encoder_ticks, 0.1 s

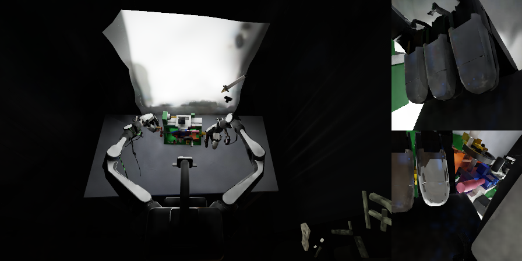R joints -17 -75 104 -141 63 110, 396 -150 133, -76 61 -21, -50 -34 80, 89, tips 34 133 70, 39 17 79, 26 76 4, 40 74 -8, 53 73 -26. L joints 35 -77 111 54 -19 -41, 563 198 80, -9 -94 -32, 98 -4 -17, 14, tips 37 -93 69, 36 -52 70, 20 -73 12, 33 -72 -2, 47 -71 -16. Camera -172 -18 1301, 51 -3 -86, -1 -100 2
1860,1197,3229,449,2767,3295,89,34,133,70,39,17,79,26,76,4,40,74,-8,53,73,-26,2447,1175,3308,2665,1826,1576,14,37,-93,69,36,-52,70,20,-73,12,33,-72,-2,47,-71,-16

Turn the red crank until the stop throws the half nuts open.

1860,1197,3229,449,2767,3295,94,34,133,70,39,17,79,26,76,4,40,74,-8,53,73,-26,2437,1213,3254,2666,1845,1586,0,37,-93,69,36,-52,70,20,-73,12,33,-72,-2,47,-71,-16
